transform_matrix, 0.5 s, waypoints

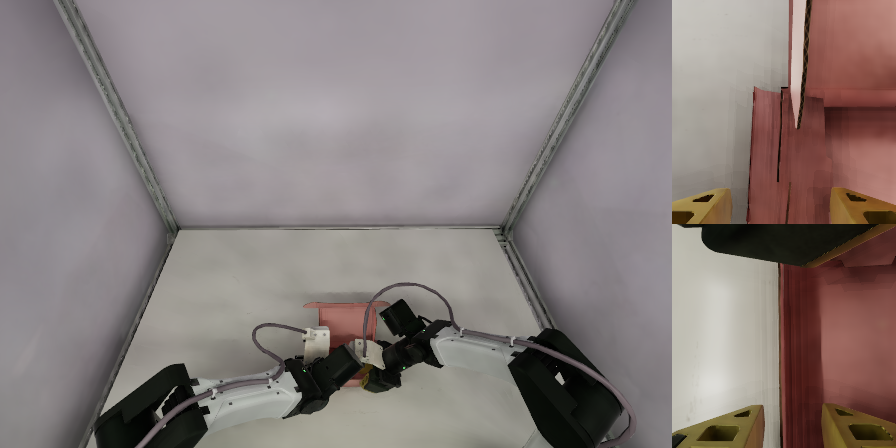R 231 -33 39, -7 63 -78, 100 0 -9, 23. L 259 77 55, 63 1 -77, 1 -100 -1, 40. Camera -73 42 861, 70 -2 -71, -1 -100 1
right matrix: 0.057 0.996 -0.071 0.231 0.779 0.001 0.627 -0.033 0.625 -0.091 -0.776 0.039; gripper: 0.023
left matrix: 0.773 0.011 0.634 0.259 0.005 -1.000 0.011 0.077 0.635 -0.006 -0.773 0.055; gripper: 0.040

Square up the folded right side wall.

right matrix: 0.045 0.997 -0.068 0.229 0.778 0.008 0.628 -0.031 0.626 -0.082 -0.775 0.038; gripper: 0.019
left matrix: 0.774 0.009 0.633 0.258 0.004 -1.000 0.010 0.077 0.633 -0.005 -0.774 0.054; gripper: 0.041
